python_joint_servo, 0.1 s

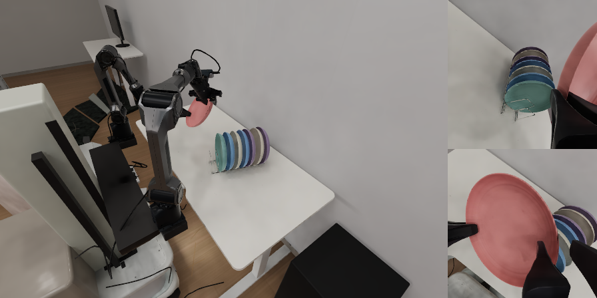R joints 46 95 -88 -16 52 11, 348 -17 367, 51 26 -82, 60 -79 13, 37. L joints -20 88 -13 19 -57 -65, 300 132 248, 76 -59 -28, -12 -54 83, 5. Camera -91 -764 805, 44 64 -64, 83 -56 0
right.servo_j([0.795, 1.661, -1.531, -0.280, 0.899, 0.198])
right.gripper.move(0.037)
left.servo_j([-0.349, 1.541, -0.230, 0.336, -0.993, -1.129])
left.gripper.move(0.005)

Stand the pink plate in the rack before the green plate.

right.servo_j([0.782, 1.674, -1.508, -0.264, 0.858, 0.188])
right.gripper.move(0.036)
left.gripper.move(0.000)
